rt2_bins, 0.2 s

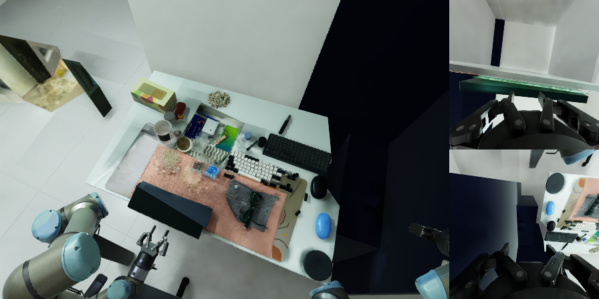R 367 -652 441, 48 -3 -88, 0 100 -4, 88. L 153 235 26, 100 -5 0, 5 99 -14, 60. Camera -6 -126 1307, 44 15 -88, 33 -94 0

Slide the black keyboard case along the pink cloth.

0 128 128 128 128 128 128 0 136 128 128 135 128 128 81
